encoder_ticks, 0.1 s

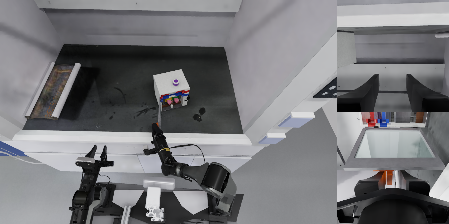R joints 67 105 -47 50 -61 -117, 316 48 99, 91 41 -5, -4 -3 -100, 23. L joints 1 4 -3 -3 13 3, 187 294 102, 99 -1 -14, 1 100 1, 41. Camera -86 -37 940, 51 2 -86, 6 -100 1
2808,3247,1514,2613,1359,719,23,2057,2088,2014,2015,2199,2087,41

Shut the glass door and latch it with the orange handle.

2766,3188,1601,2570,1356,764,22,2057,2088,2014,2015,2199,2087,41
